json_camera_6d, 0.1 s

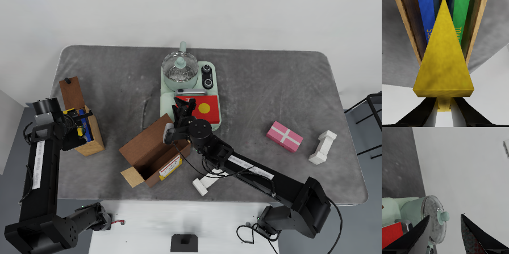R -50 -79 755, -48 -71 51, 25 -67 -70, 30. L -431 -35 813, -27 -21 94, -92 34 -19, 10. Camera 941, 4 -39 -92
{"right": {"position": [-0.050, -0.079, 0.755], "rotation": [-0.842, 0.209, -0.497, 0.247, -0.670, -0.700], "gripper": 0.030}, "left": {"position": [-0.431, -0.035, 0.813], "rotation": [0.281, 0.917, 0.284, -0.921, 0.341, -0.190], "gripper": 0.010}}

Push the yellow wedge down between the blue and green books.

{"right": {"position": [-0.050, -0.079, 0.755], "rotation": [-0.842, 0.209, -0.498, 0.247, -0.670, -0.700], "gripper": 0.031}, "left": {"position": [-0.433, -0.025, 0.843], "rotation": [0.281, 0.913, 0.296, -0.920, 0.344, -0.186], "gripper": 0.000}}
